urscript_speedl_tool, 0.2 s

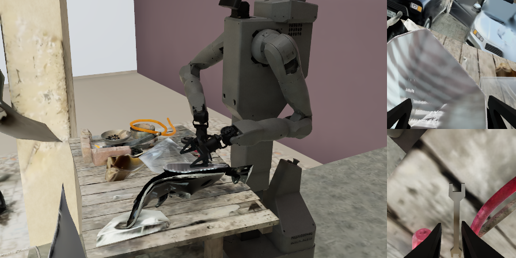R 50 873 2018, 6 100 1, -38 3 -92, 23. L -26 716 1592, -86 37 -34, -46 -29 84, 89. Camera 894, 0 34 94, 100 0 0

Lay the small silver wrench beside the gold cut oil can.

speedl(in_tool([0.000, 0.000, 0.017, 0.00, 0.00, 0.00]), a=5) # right
rq_move(186) # right
speedl(in_tool([0.000, 0.000, 0.000, 0.00, 0.00, 0.00]), a=5) # left
rq_move(2) # left
